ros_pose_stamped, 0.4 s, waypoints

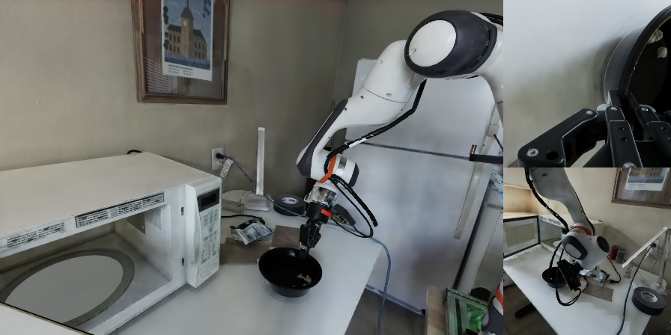R 453 -80 54, 0 57 -82, 7 82 57, 10. Camera 197 563 522, 58 -77 -27, -79 -61 6
pose: {position: {x: 0.4535, y: -0.0802, z: 0.0541}, orientation: {x: -0.031, y: -0.954, z: -0.298, w: 0.011}}
gripper: {position: 0.0096}

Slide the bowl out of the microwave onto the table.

pose: {position: {x: 0.4575, y: -0.0788, z: 0.0469}, orientation: {x: -0.019, y: -0.954, z: -0.299, w: -0.006}}
gripper: {position: 0.0000}
